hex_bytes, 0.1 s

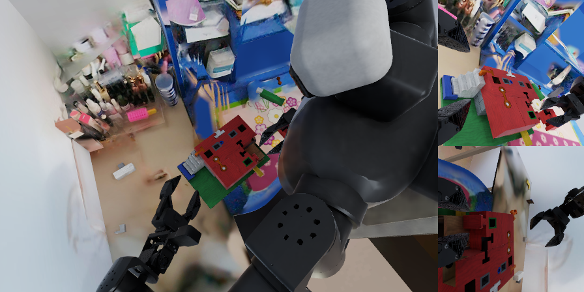R 159 904 320, -73 33 -59, -63 0 78, 33. L -95 851 187, 30 38 88, 62 62 -48, 73. Camera 1000, 0 94 34, 100 0 0

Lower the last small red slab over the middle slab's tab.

7B47DA7B47E48098096BD80080080080080080036C
